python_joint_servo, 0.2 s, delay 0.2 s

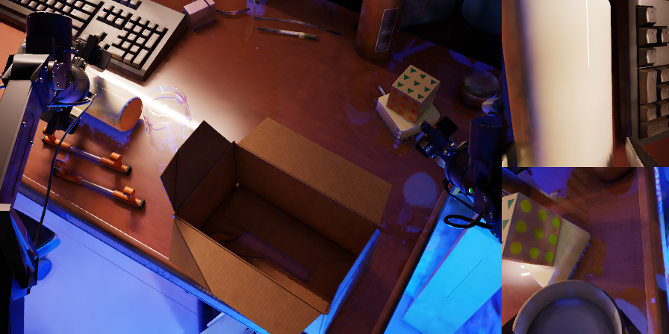R joints 4 108 68 3 0 45, 518 -265 70, 77 7 -63, -39 -73 -56, 59. L joints 1 149 142 -47 2 -62, 639 309 52, 56 -1 -83, 74 -45 50, 74. Camera -5 6 874, 52 3 -86, 2 -100 -2
right.servo_j([0.072, 1.886, 1.179, 0.057, 0.000, 0.783])
right.gripper.move(0.059)
left.servo_j([0.021, 2.603, 2.474, -0.814, 0.029, -1.090])
left.gripper.move(0.074)

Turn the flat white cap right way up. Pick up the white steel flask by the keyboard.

right.servo_j([0.032, 1.895, 1.322, -0.222, -0.137, 1.046])
right.gripper.move(0.018)
left.servo_j([0.027, 2.686, 2.595, -0.874, 0.064, -1.091])
left.gripper.move(0.073)
